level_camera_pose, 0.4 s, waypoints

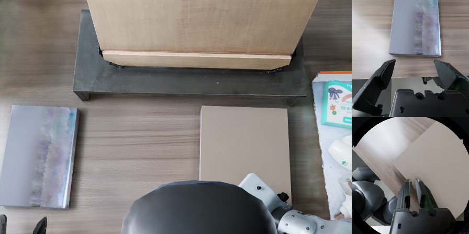R 121 672 3, -48 81 33, 70 12 71, 12. L -293 661 -37, 3 76 64, 100 -2 -3, 82. Camera 712, 0 97 24, 100 0 0
R530668251452581533570512571012 L427665241503576564600498497082

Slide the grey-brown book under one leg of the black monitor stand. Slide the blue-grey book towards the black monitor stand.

R534667242444562555580524555000
